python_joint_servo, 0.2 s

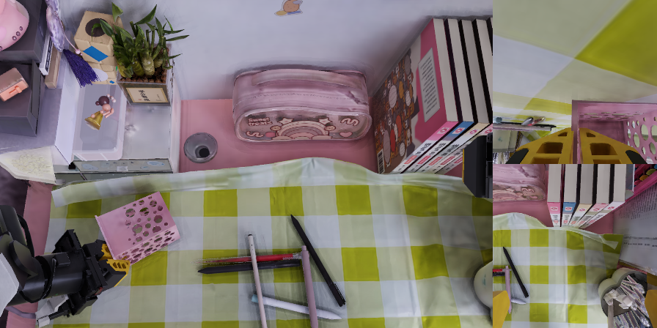R joints -12 78 97 -84 -7 -11, 274 -270 305, 44 3 -90, 1 -100 -3, 94. L joints 26 88 35 -38 43 -93, 234 219 32, 29 -61 -74, 88 48 -5, 2. Camera 61 31 813, 39 -1 -92, -2 -100 0
right.servo_j([-0.217, 1.355, 1.693, -1.472, -0.114, -0.185])
right.gripper.move(0.094)
left.servo_j([0.447, 1.541, 0.611, -0.655, 0.751, -1.626])
left.gripper.move(0.002)

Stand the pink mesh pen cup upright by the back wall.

left.servo_j([0.441, 1.518, 0.637, -0.664, 0.734, -1.622])
left.gripper.move(0.000)
